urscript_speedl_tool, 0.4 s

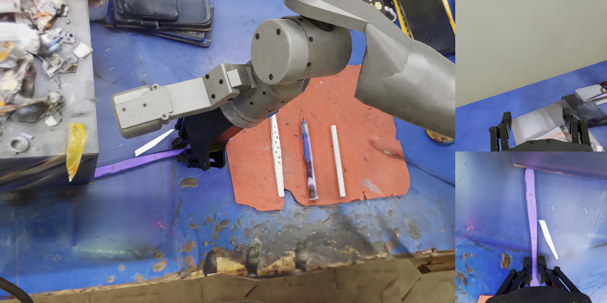R 128 706 240, -25 96 -8, -31 0 95, 11. L -141 403 307, 18 27 95, 98 0 -19, 72. Camera 720, 24 92 32, 97 -26 0

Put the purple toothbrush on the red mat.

speedl(in_tool([0.005, 0.001, -0.023, 0.00, 0.01, -0.01]), a=5) # right
rq_move(245) # right
speedl(in_tool([0.000, 0.000, 0.000, 0.00, 0.00, 0.00]), a=5) # left
rq_move(0) # left
